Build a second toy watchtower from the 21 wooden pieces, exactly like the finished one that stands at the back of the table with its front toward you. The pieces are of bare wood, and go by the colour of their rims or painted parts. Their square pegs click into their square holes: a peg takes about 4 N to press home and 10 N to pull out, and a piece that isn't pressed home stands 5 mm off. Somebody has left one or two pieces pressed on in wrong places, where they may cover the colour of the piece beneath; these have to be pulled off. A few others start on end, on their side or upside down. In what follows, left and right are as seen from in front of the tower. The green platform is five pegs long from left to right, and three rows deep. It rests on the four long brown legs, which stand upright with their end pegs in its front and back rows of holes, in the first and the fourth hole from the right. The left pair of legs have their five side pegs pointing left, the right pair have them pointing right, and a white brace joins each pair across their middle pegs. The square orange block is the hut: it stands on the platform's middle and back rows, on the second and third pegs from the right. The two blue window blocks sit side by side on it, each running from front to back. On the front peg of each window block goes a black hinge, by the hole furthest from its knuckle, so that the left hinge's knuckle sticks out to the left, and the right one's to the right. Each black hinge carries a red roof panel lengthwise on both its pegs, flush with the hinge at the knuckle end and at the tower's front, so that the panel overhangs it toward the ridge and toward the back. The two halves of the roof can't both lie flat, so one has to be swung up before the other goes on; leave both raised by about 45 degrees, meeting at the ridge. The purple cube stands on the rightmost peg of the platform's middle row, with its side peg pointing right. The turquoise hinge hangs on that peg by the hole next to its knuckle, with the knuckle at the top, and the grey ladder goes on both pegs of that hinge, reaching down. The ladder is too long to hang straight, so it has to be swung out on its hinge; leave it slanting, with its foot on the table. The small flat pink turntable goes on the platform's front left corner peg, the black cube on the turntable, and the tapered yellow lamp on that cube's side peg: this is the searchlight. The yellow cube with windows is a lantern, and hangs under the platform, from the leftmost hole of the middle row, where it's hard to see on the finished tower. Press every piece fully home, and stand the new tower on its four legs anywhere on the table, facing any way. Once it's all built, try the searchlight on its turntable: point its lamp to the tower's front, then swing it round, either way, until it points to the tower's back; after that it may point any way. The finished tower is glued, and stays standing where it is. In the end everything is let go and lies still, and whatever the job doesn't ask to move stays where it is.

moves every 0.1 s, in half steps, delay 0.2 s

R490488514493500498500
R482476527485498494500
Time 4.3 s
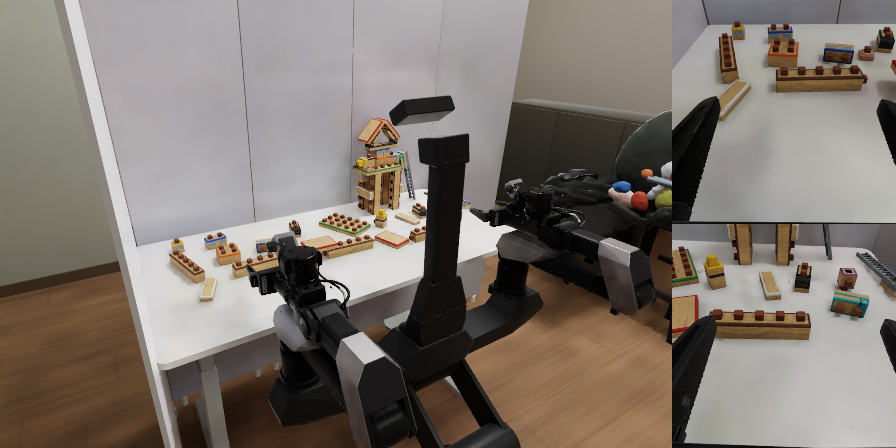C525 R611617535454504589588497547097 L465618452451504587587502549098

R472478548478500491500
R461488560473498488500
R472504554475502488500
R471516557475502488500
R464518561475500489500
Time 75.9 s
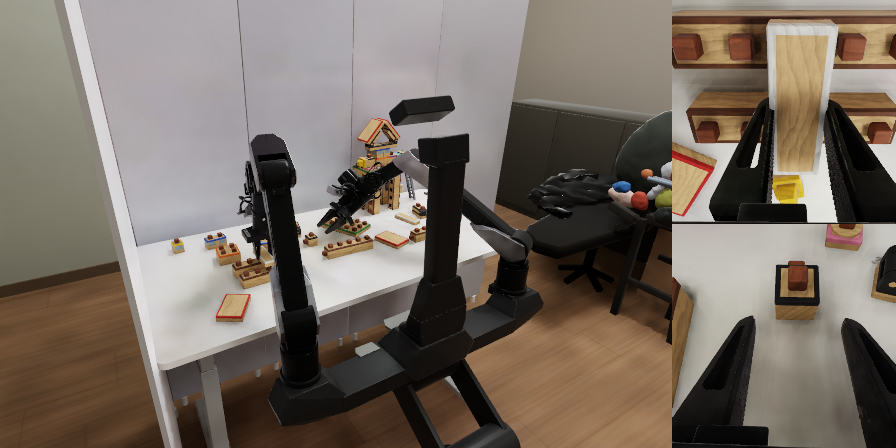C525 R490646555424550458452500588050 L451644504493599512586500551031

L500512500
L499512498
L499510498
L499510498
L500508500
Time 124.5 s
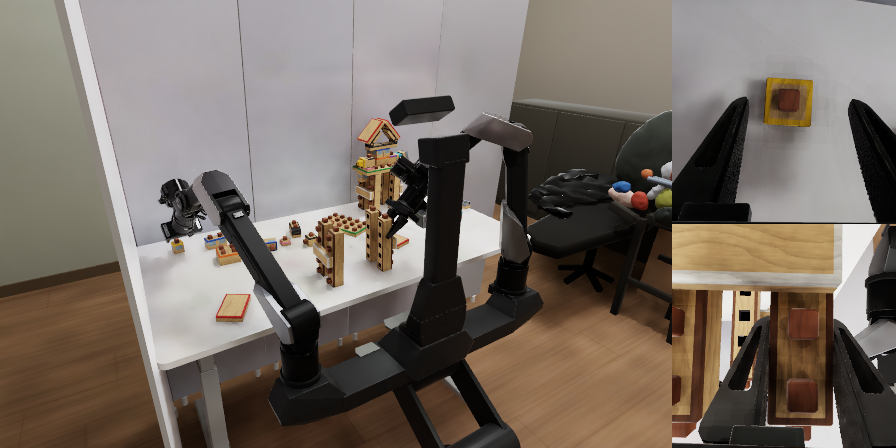C525 R535629509440573469545499411031 L379646538457571556579500561063

R495502491
R496498493
R496496495
R498496494
R498498494
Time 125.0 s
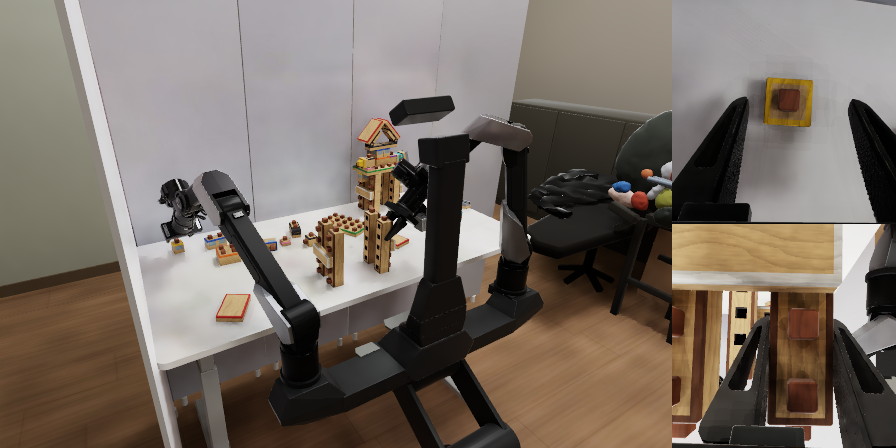C525 R534630508437571468545500411031 L379646538457571556579500561063

R498496494
R497496497
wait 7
R503506501499502498490
R504512501501502496490
R506518500
R506514500
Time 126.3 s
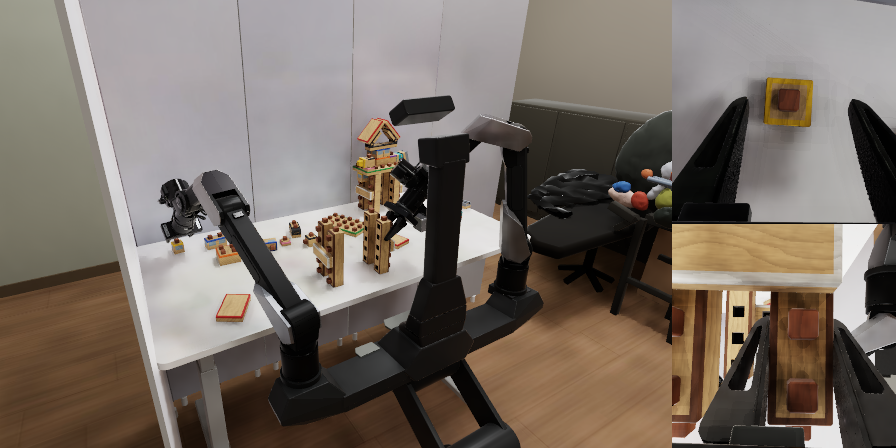C525 R533630508437571468546500411031 L379646538457571556579500561063

R504512501
R504512501
R504512501
R504512501
R504512501
R504512501
R504512501
R504512501
R504512501
R504512501
R503508501501500496521 L496516499500506500500
R500502500500500500521 L493530498500512500500
R500502500500500500518 L489540498499508498500
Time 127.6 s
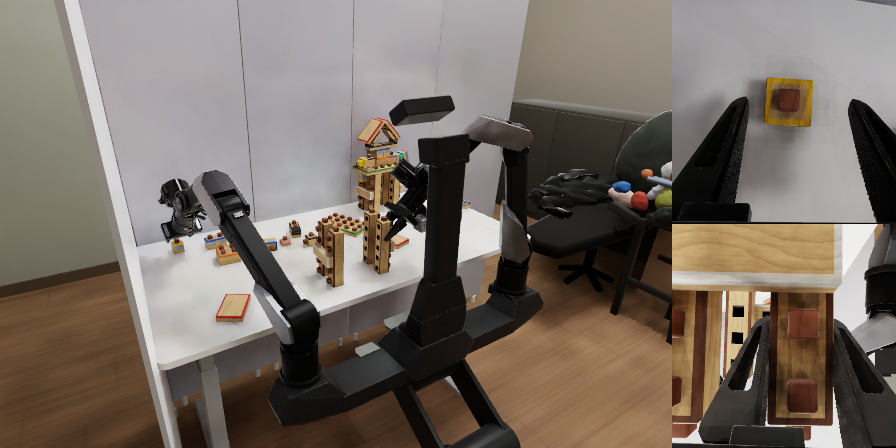C525 R533630507437570468546500411032 L379646538457571557580500560063

L489542499
R517484507 L492530507
R532468514 L493516511
R536452519 L494504508503500503460
R532446525 L496498506503500503460
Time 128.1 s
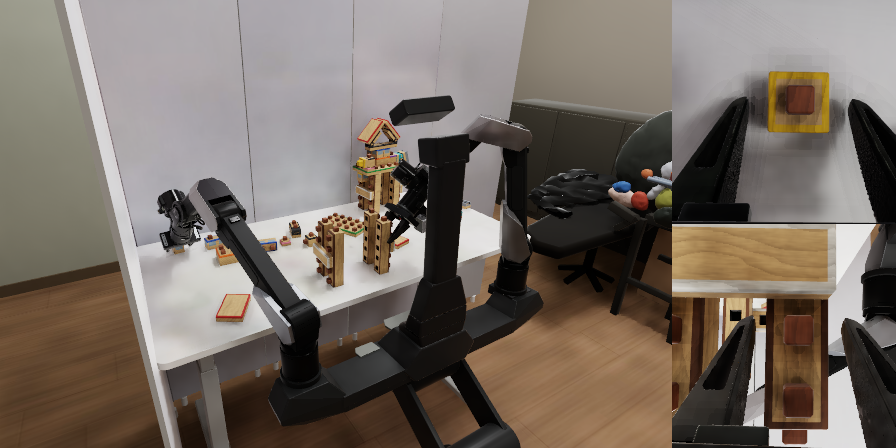C525 R535630507439572467547499412050 L378655538461572557582500557063

R522444520 L501498502500500500460
R513444514 L502500499500500500469
R505462509 L500498500500500500470
R504482505 L501500502500500500470
R503496503
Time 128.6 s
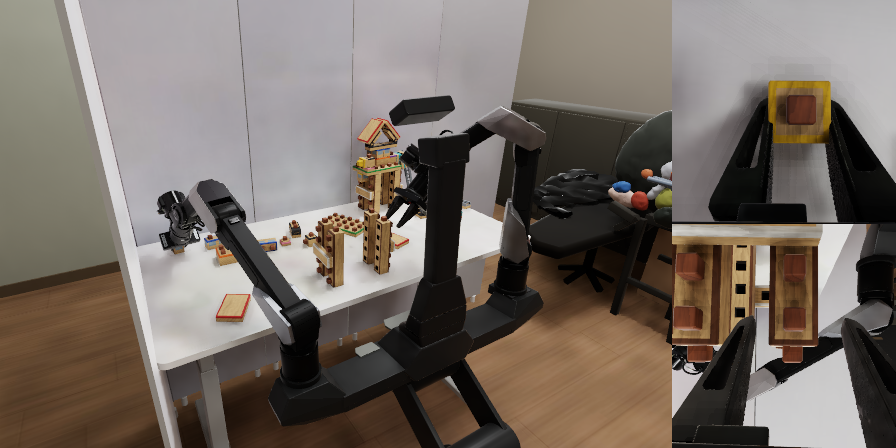C525 R540620510438571467546499411050 L377655539460571558582500557031

R503500503
R503500503 L511470496
R503500503 L522444490500504500490
R503500503 L519448494
L529452492503506501490
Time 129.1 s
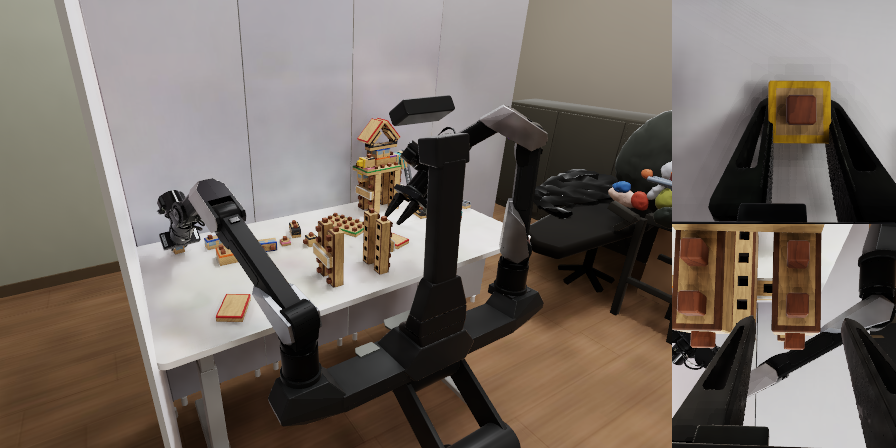C525 R540618511437571467546500411050 L378653538461572558582500557031

L548460486500508500490
L550472485497508499490
L554466486501508502490
L561466481503510501490
L568474477499510498490
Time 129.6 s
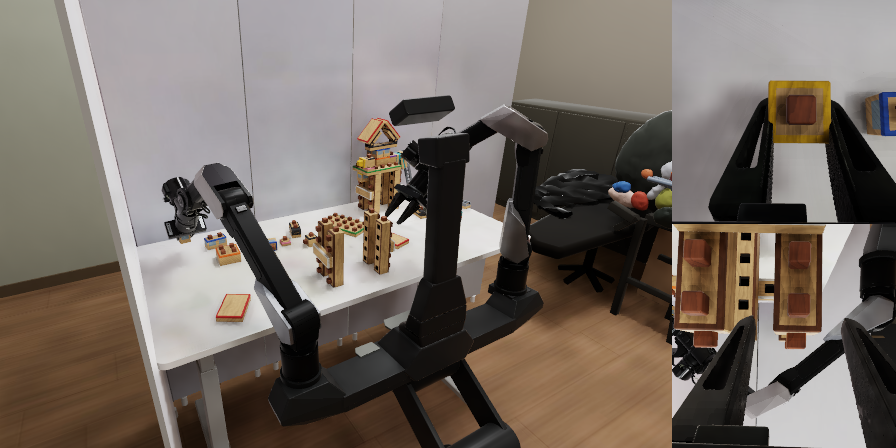C525 R541618511437571468546500411050 L386643534463571559585500553031

L568476477500510500490
L573480477500512500490
L571484478500512500490
L572490475500512500490
L574498475500512500490
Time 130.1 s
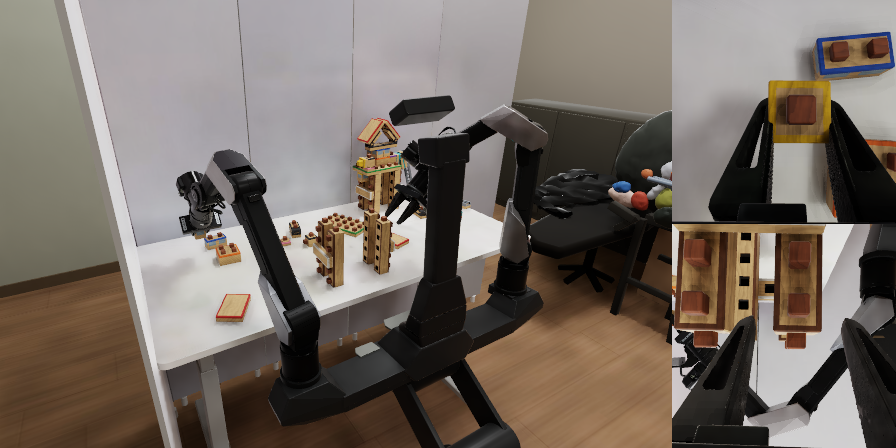C525 R541618511437571468546500411050 L401637529468571562589500546031

L572502475500512500490
L572510475500512500490
L573516473500512500490
L572520475500510500490
L570524476500510500490
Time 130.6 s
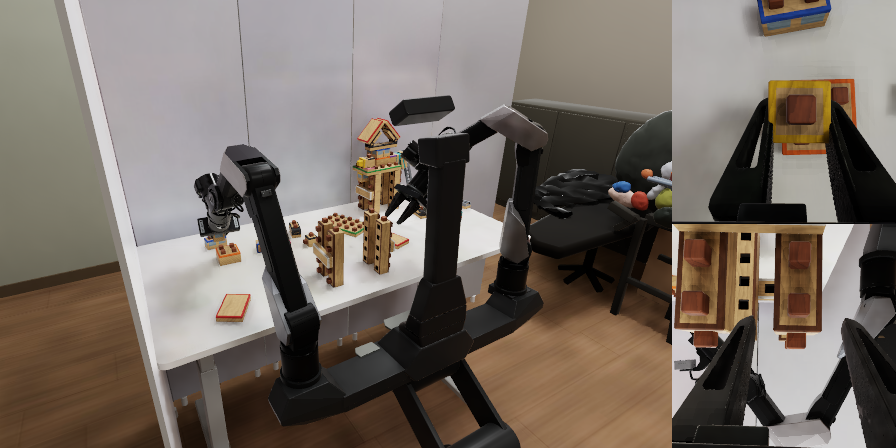C525 R541618511437571468546500411050 L417637523473571565592500538031

L570530476500512500490
L565532474497510499490
L563536474497510499490
L556536479500508500490
L550536481500508500490
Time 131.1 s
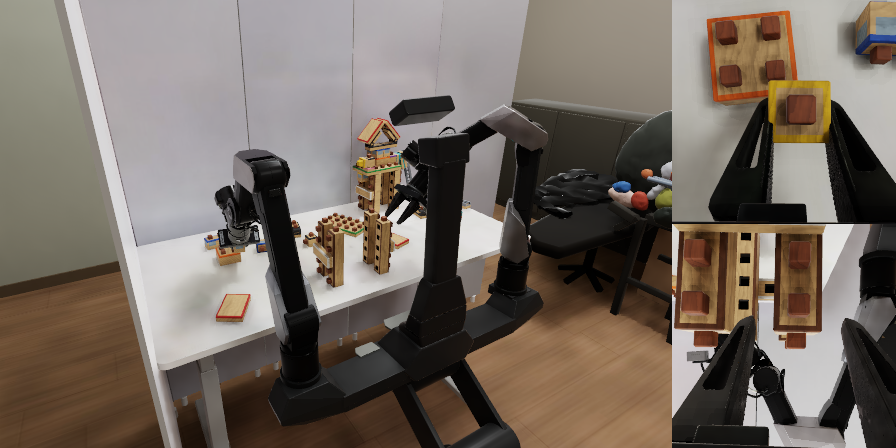C525 R541618511437571468546500411050 L432643518479571567595500530031

L535526486
L524524490
L519524494498502501490
L521526493
L518524492
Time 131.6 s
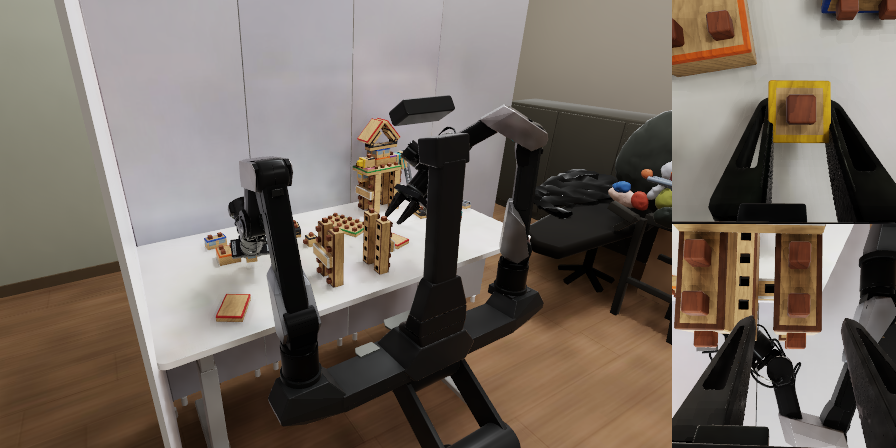C525 R541618511437571468546500411050 L441649514481570569597500526031

L514518493499502498490
L511516496
L511516496
L509512497
L507512496
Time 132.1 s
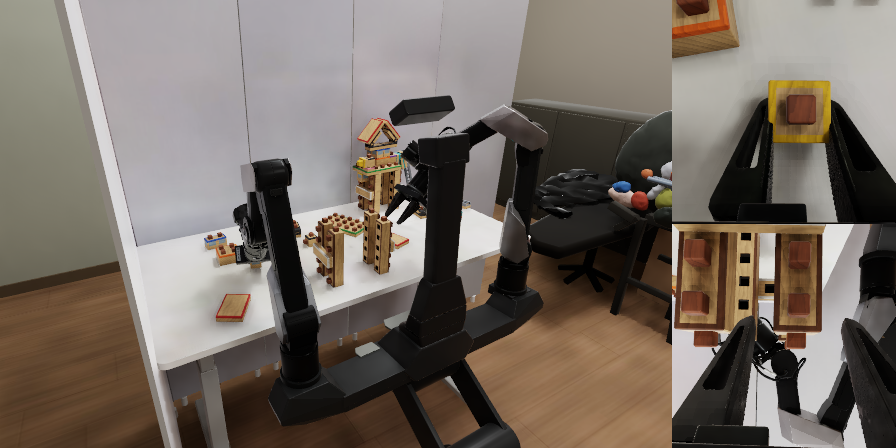C525 R541618511437571468546500411050 L443653513482570569597501525031

L503512497497502499490
L503512497
L501506497
L501504497
L502504499
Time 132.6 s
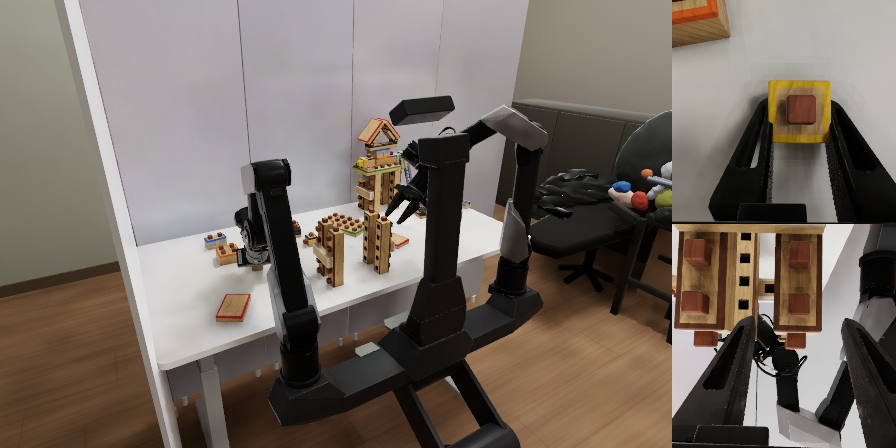C525 R541618511437571468546500411050 L444655513483571568597500524031

L502504499
L502504499
L501504497
L504504499
L502504499
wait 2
R523484511 L501504497500500500521
R546468522 L501504497500500500521
R546460529 L499502498500498500518
R546456535501504504500 L499492503
R550456536 L499492503
R546460535501506502500 L498494501
R552456539501506502500 L504468488
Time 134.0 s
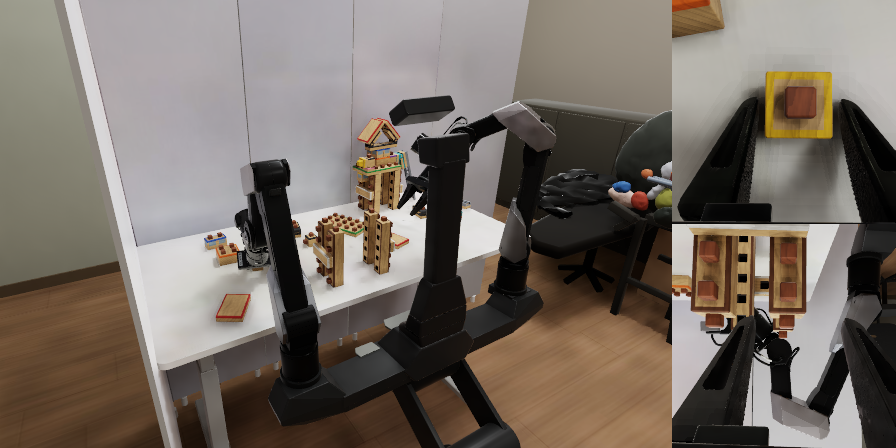C525 R551612515439572466548499412050 L445656512484572568597500524050

R563450542 L511442475502502499500
R541464534503508501500 L521426488504506501509
R514484523503508501500 L530428507506510500509
R503498508 L539442535509516501525
L547456552509520501521
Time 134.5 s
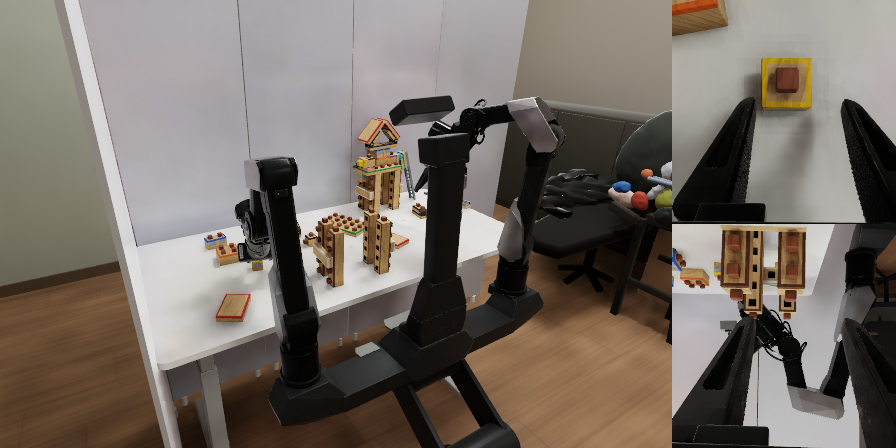C525 R562604522438571467546500411050 L447647509485572568597499522056

L545470552506518500512
L544482555506518498510
L548490560506520498508
L552494565506522498505
L536496543504514499500
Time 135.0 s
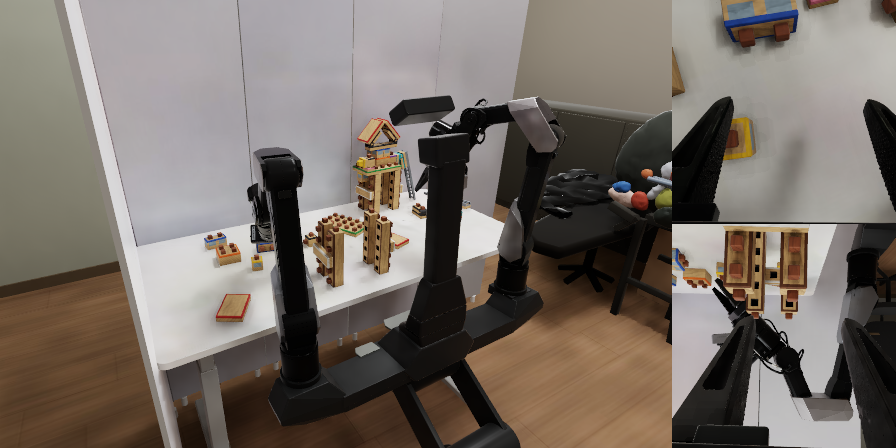C525 R562604523438571468546500411050 L457639520495568573600498508083

L534498543504514501500
L542500553506518500500
L552500567508522499500
L534500543504514499500
L534500543504514501500
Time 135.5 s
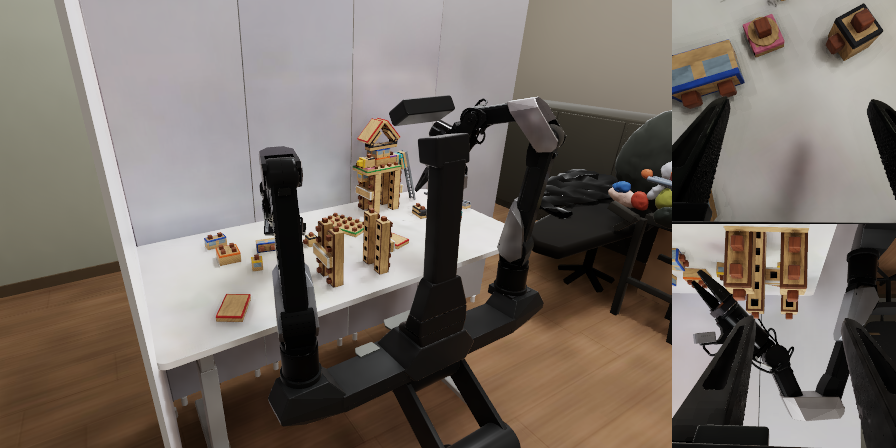C525 R562604523438571468546500411050 L467638532506565576600497494086

L542500553506518500500
L554500566508522499500
L536504545506514498500
L536504545506514498500
L542504553506516500500
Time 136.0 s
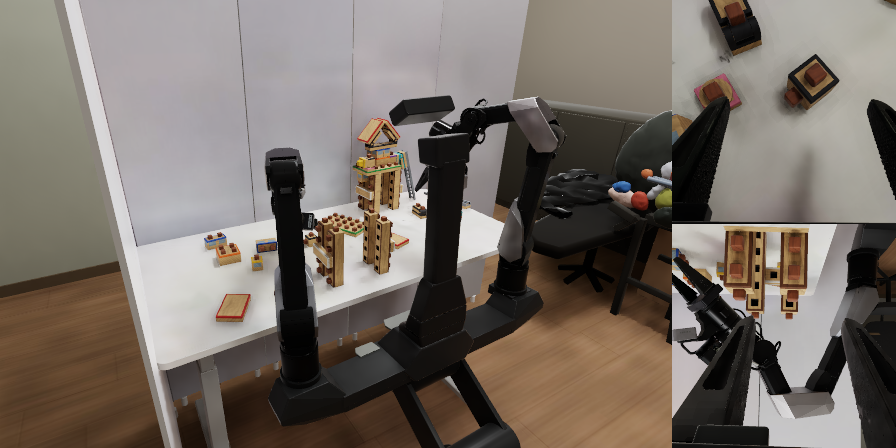C525 R562604523438571468546500411050 L476639543517562577598497481086

L552502565508522499500
L536506543504514499500
L534506543504514499500
L543506551504518501500
L552502565508520499500
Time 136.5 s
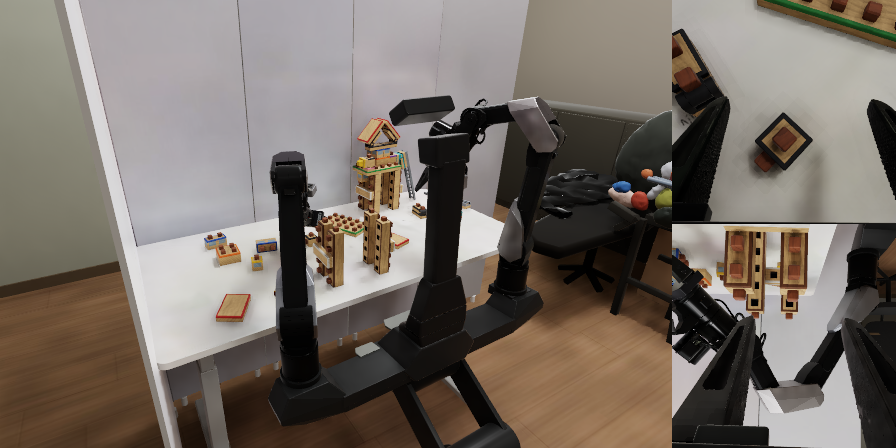C525 R562604523438571468546500411050 L485641554527558576595496469086

L538508542504514499500
L536508543504514501500
L543508551506516500500
L550500561510518499500
L537510540504514499500
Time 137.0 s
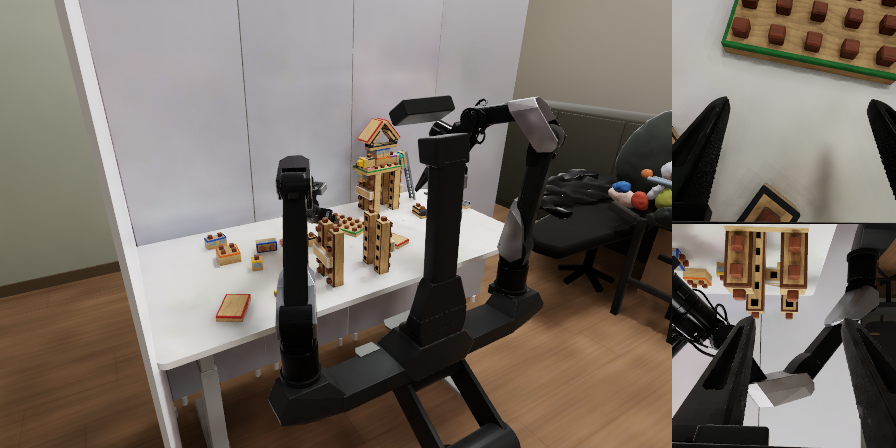C525 R562604523438571468546500411050 L494642565537555575590498457086

L529508535502512499500
L526504533504512499500
L528498533506510500500
L524502526504508501500
L522504520502508499500
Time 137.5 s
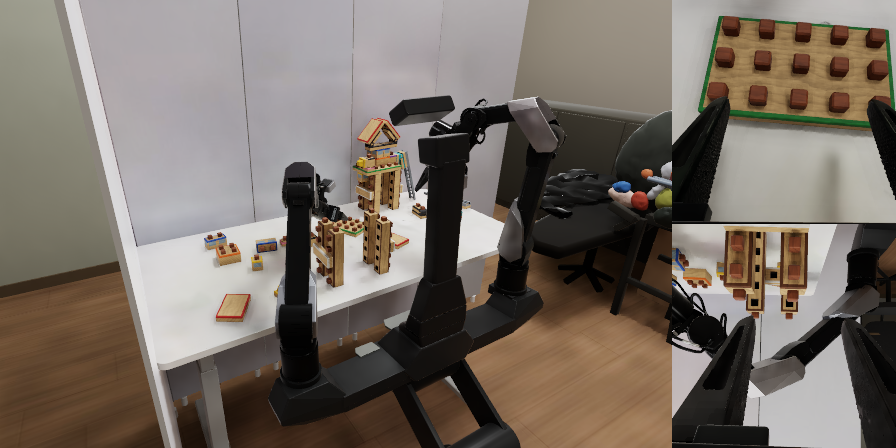C525 R562604523438571468546500411050 L501643575546552572585499447086

L517500518502506499500
L513500514502506499500
L515498514502506499500
L515500514
L515500514503506501500
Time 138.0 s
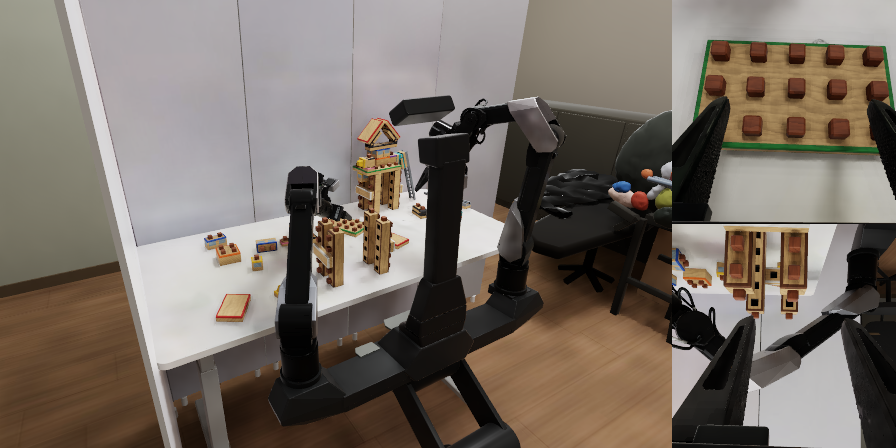C525 R562604523438571468546500411050 L505643579550551570582499443086

L511500509
L506500504
L504500501
L504498501
L504498501
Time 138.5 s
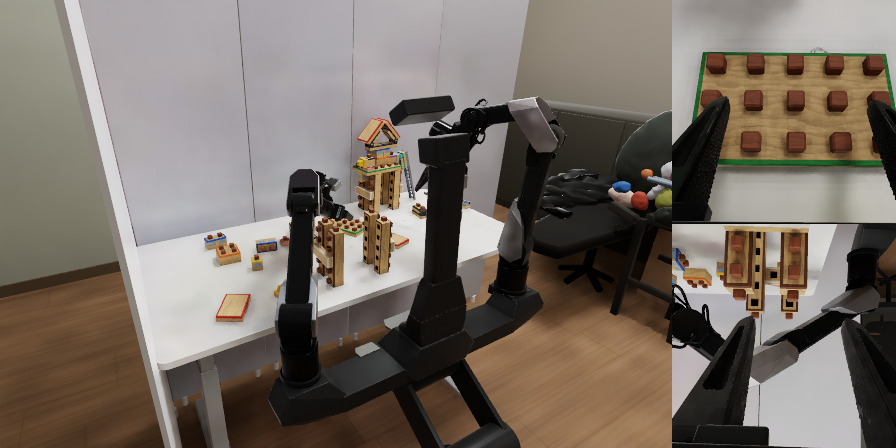C525 R562604523438571468546500411050 L506644581551551570581500441086

L504498501
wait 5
L502514506
L503526514
L508534516
L510534516
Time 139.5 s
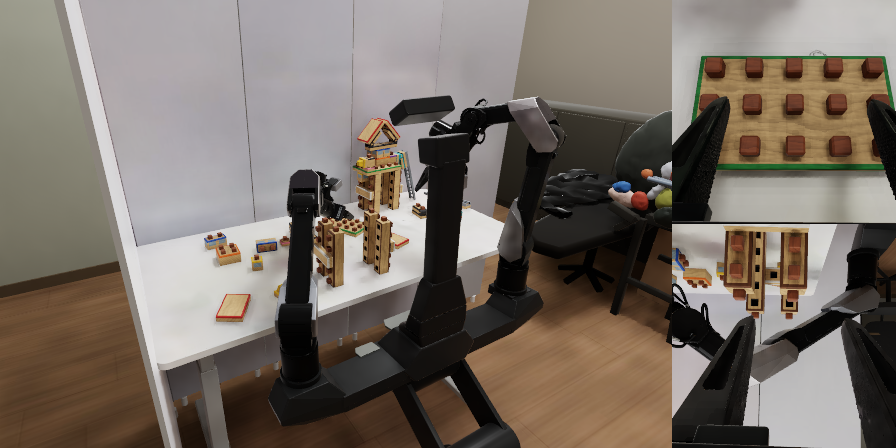C525 R562604523438571468546500411050 L507645582551550570580500441086

L510528511501498502500
L510522509
L506510504502498499460
L501504504502500499460
L498500501500500500460
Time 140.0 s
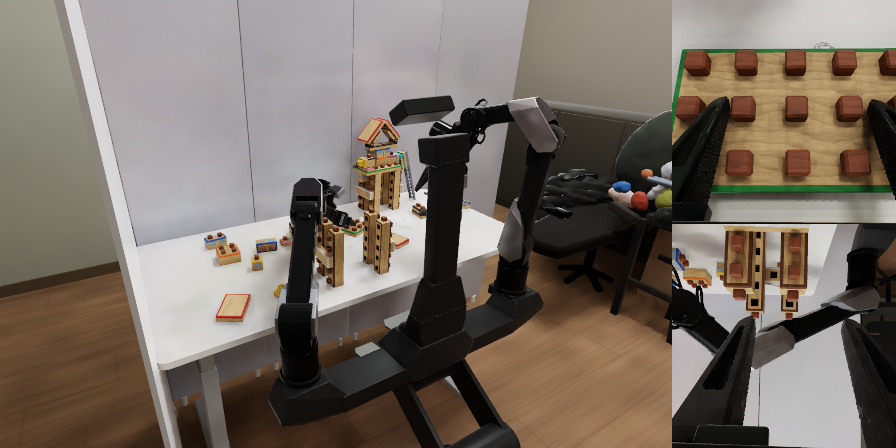C525 R562604523438571468546500411050 L509652585551551570580501440082

L496500501500498500460
L496500501500498500460
L484472491500496500490
L475442481500494500490
L461436467499490498490
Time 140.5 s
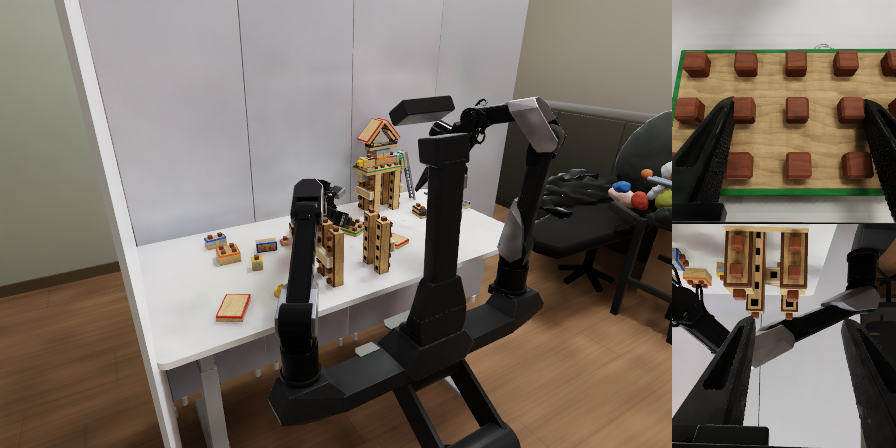C525 R562604523438571468546500411050 L510652584551550570580501440077

L447436463504486499490
L450456466503488501490
L451472462500488500490
L448474454502486499490
L443472452502484499490
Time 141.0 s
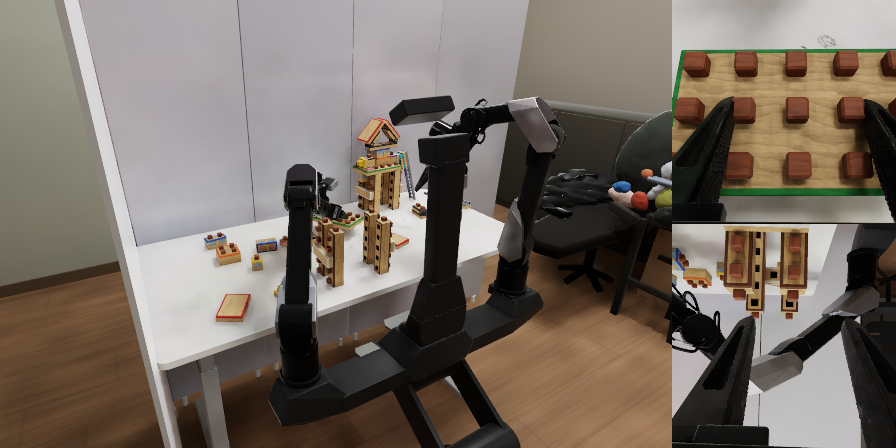C525 R562604523438571468546500411050 L502642577546551572584500446077

L441468450502484499490
L442468448502484499490
L444470447502482499490
L446470447502482499490
L447472444502484499490
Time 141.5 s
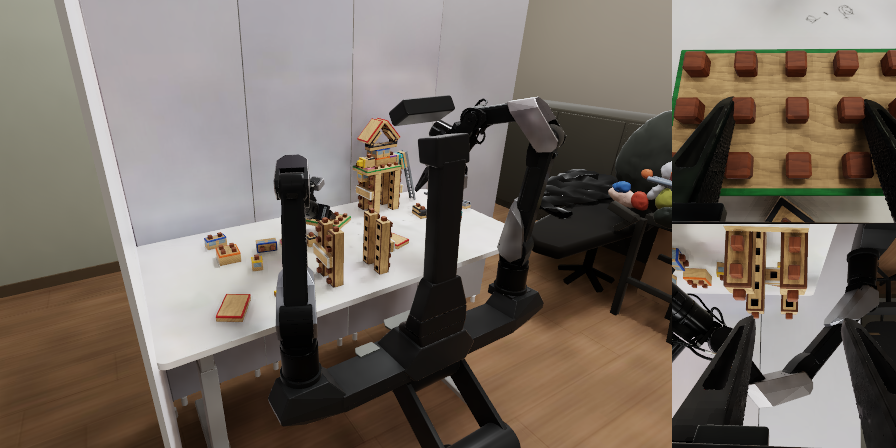C525 R562604523438571468546500411050 L490637565538551577590500456077

L447472444502484499490
L448472442503482501490
L451472438503480501490
L456474439502482499490
L460476438502482499490
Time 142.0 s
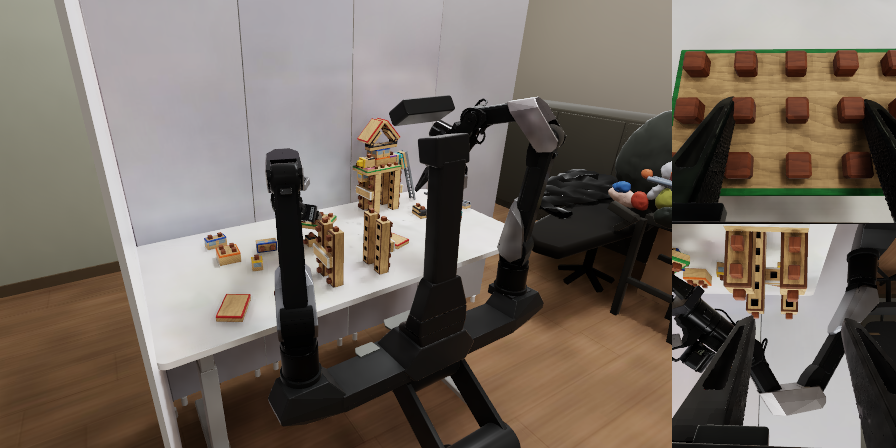C525 R562604523438571468546500411050 L479633551527551581595500468077

L460478433503480501490
L462478433503480501490
L468478431504480499490
L472480429504480499490
L475484428502480499490
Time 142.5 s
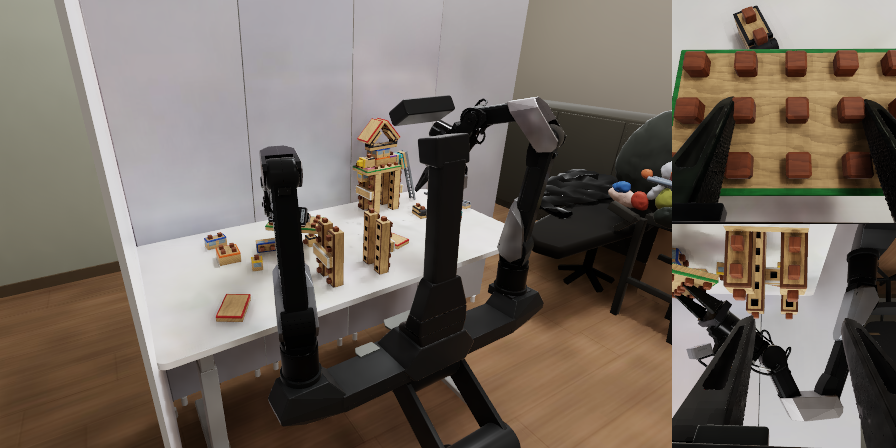C525 R562604523438571468546500411050 L470629536515551585599500483077

L481486426503480501490
L487486424503478501490
L489486425502480499490
L494488426503480501490
L495490424503478501490
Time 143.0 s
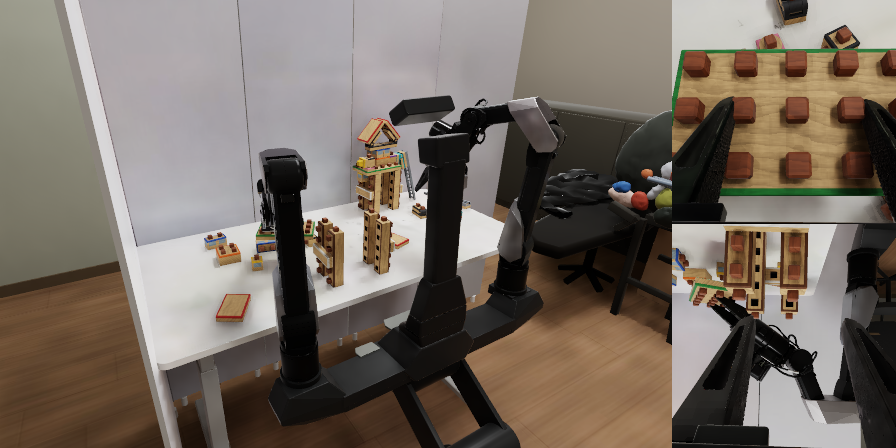C525 R562604523438571468546500411050 L466627519501551586600500499077

L502492425502482499490
L506500432504484499490
L506508439503484501490
L507514447503488501490
L506506468502494499490
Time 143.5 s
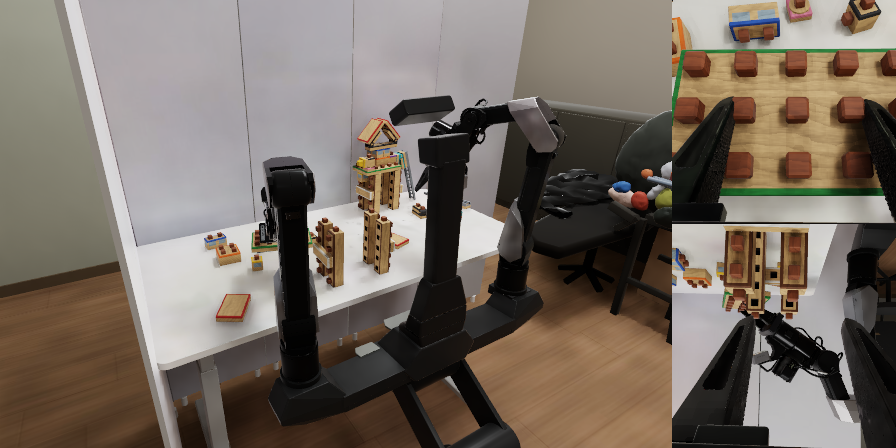C525 R562604523438571468546500411050 L465627502485551585599500517077

L504512482
L502516489503496501490
L502524489
L503522490
L501518491499496498490
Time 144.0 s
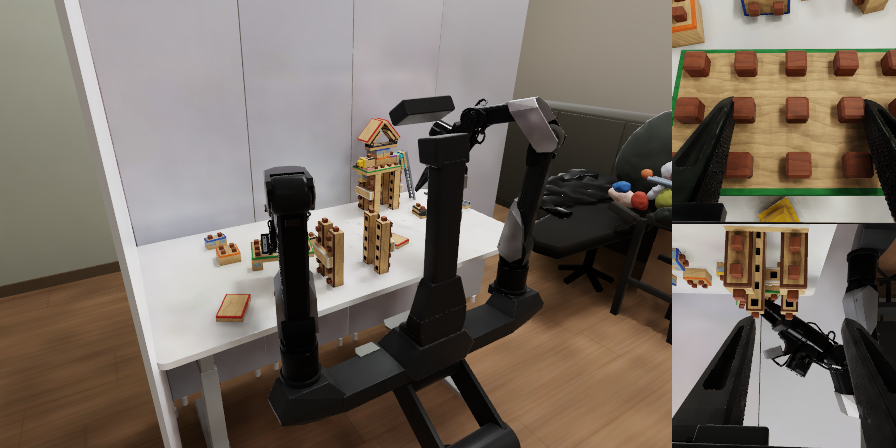C525 R562604523438571468546500411050 L466630495481550584598501522077

L499514492
L500512494
L500512494
L500510494
L499506496
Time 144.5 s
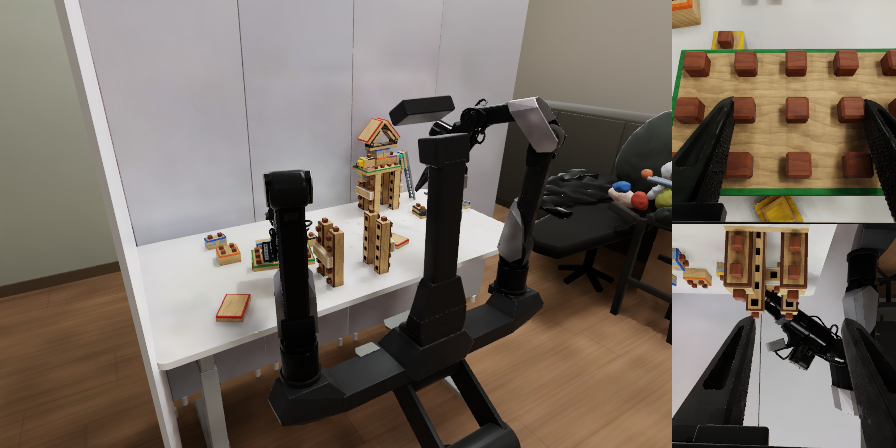C525 R562604523438571468546500411050 L466634493480551584597500523077

hold
hold
hold
hold
hold
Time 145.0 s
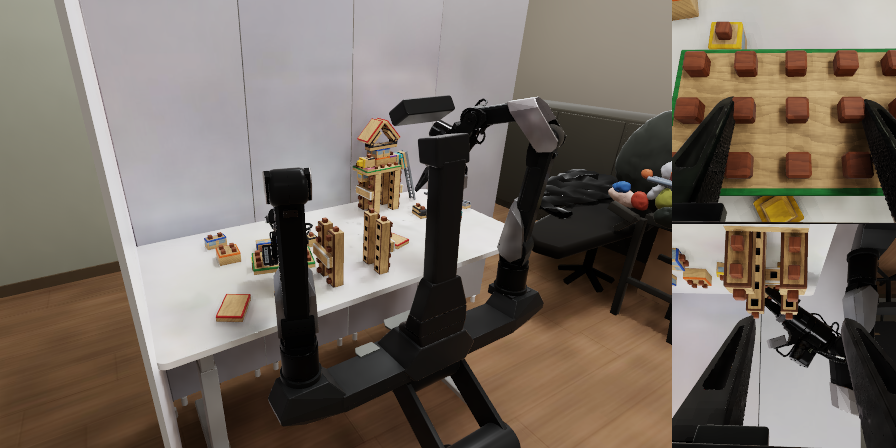C525 R562604523438571468546500411050 L466636493480551583597500523077

hold
L494502525
L487504549
L483508563
L480506566
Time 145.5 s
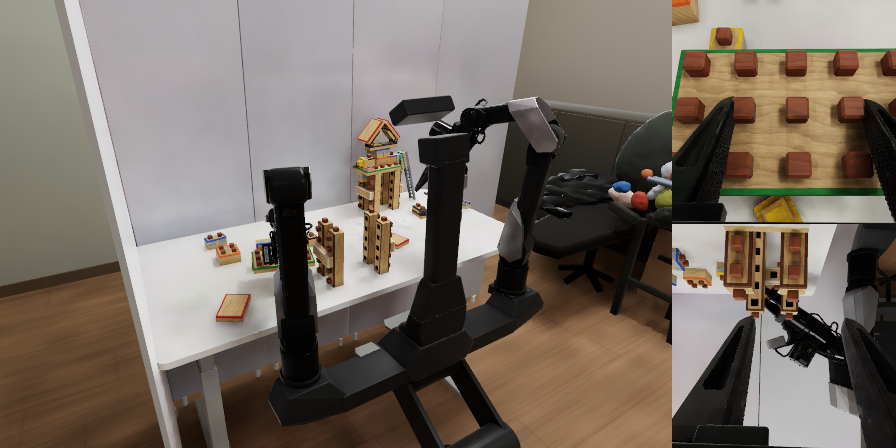C525 R562604523438571468546500411050 L466636495480551584597500523077

L480506564
L482504559501502502490
L487502542
L489502536
L489502529
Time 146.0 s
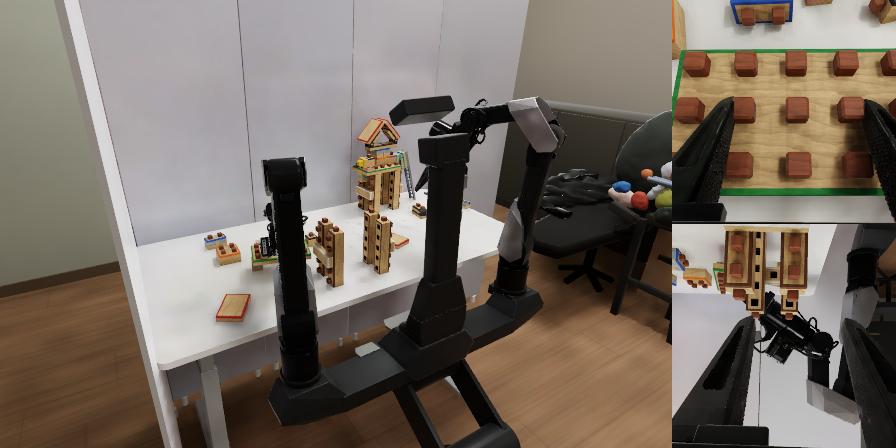C525 R562604523438571468546500411050 L462638509481551584597500522077

L491502529
L491502524
L492500520
L493500517
L495504510
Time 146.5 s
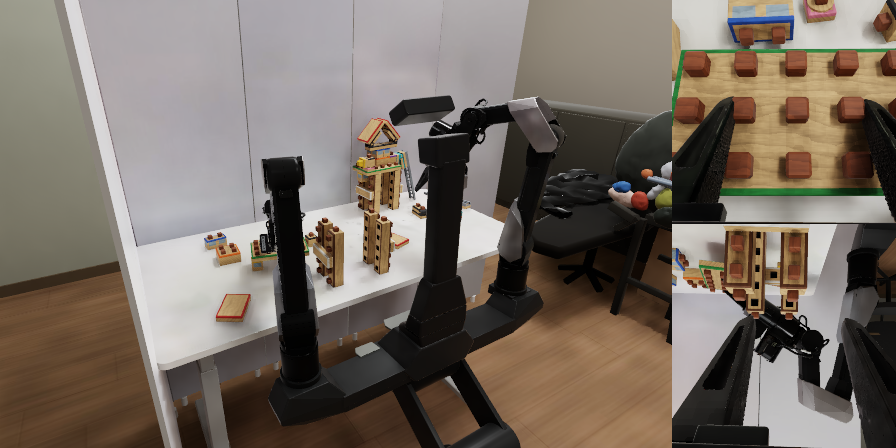C525 R562604523438571468546500411050 L461639515481551584597500522077

L498510505
L499510503
L500508500
L499504498
hold
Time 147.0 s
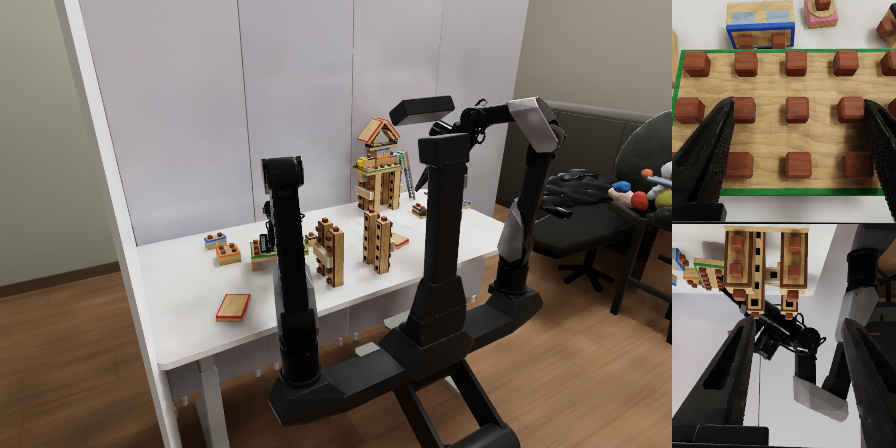C525 R562604523438571468546500411050 L460640517481551584597500522077

hold
L498500501
L496500501
L498500501
hold
L500506500
L498510501
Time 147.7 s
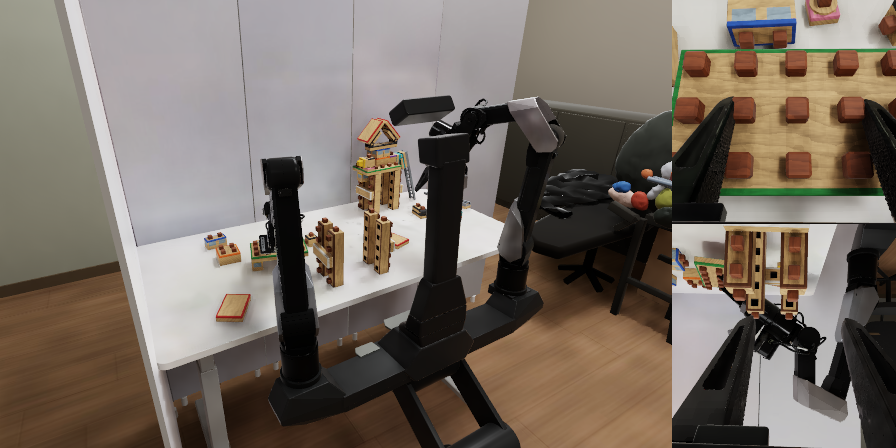C525 R562604523438571468546500411050 L460641516481551584597500522077

L499514498
L499514498
L501510497
L501508497
L501508496
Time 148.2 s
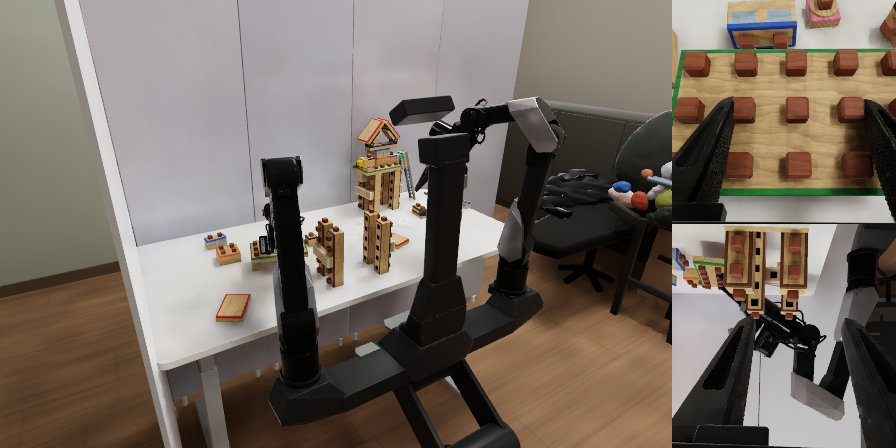C525 R562604523438571468546500411050 L460641517480549585597501522077

L501508496
L501508496
L501508496
L501506497
L501506497
L501506497
L501506497
L499504498
L499504498
L499504498
L501504497
L499504498
L499504498
L499504498
L501500496
L501494491
L497496497
L493496504
L494488515507500502490
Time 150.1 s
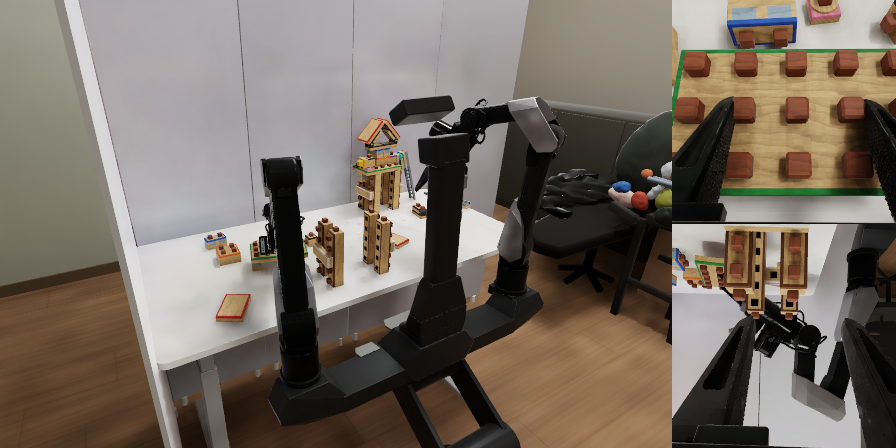C525 R562604523438571468546500411050 L460642516481551584598501522077

L499488515505498502490
L505486513505498502490
L507484508507500502490
L505484502507502502490
L502482499507502502490
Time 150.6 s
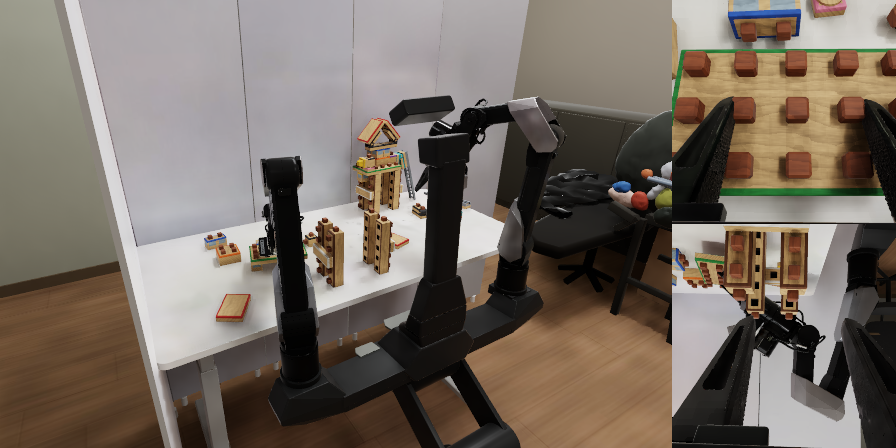C525 R562604523438571468546500411050 L459643516480552583597501523077

L501488504507502502490
L499496509
L499496509
L500494506
L502492506
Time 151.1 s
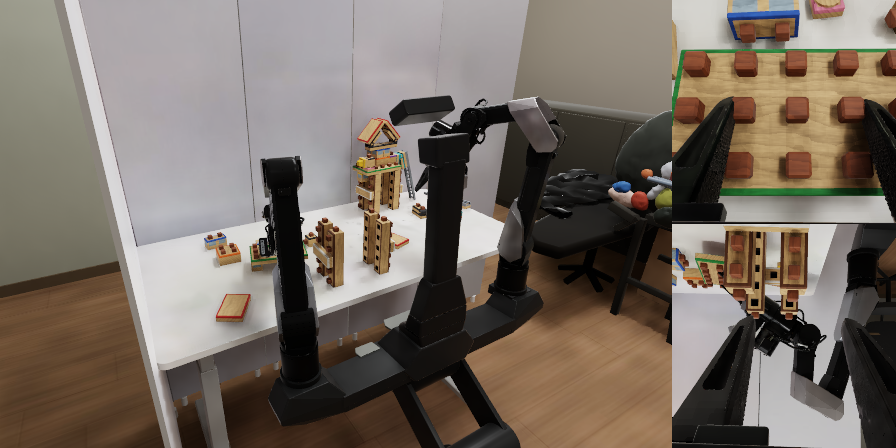C525 R562604523438571468546500411050 L459643516480551584597501523077

L502490506
L500488506
L502490506
L501492504
L501492504
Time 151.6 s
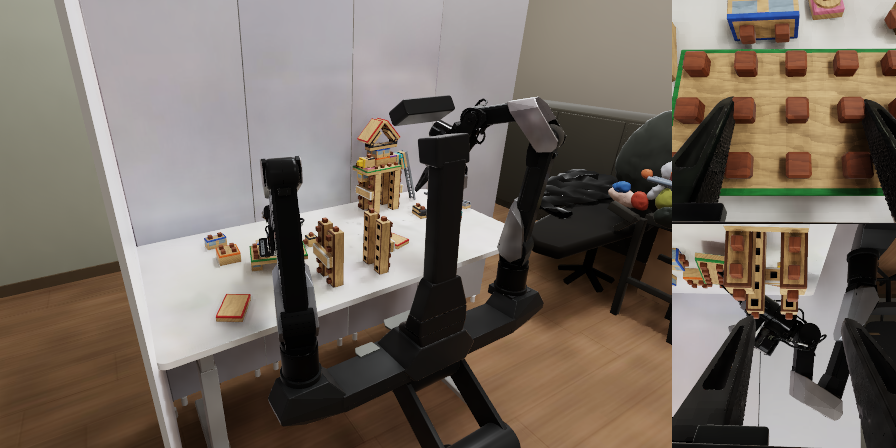C525 R562604523438571468546500411050 L459643516480551584597501523077

L501494502
L501496502
L501496502
hold
L501506497497500499490
L502516493495500498490
L504520492494500496490
L505524490492500496490
L506532487490500495490
L507536483487500494490
